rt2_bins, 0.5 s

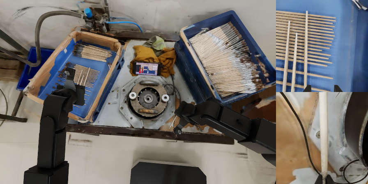R 615 83 94, 24 19 -95, 44 85 28, 3. L 651 532 228, 61 -7 -79, -10 -99 1, 20. Base. Camera 456 282 886, 29 2 -96, 9 -100 1

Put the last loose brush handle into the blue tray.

0 117 146 160 169 102 89 255 109 82 141 92 138 88 201 128 128 128
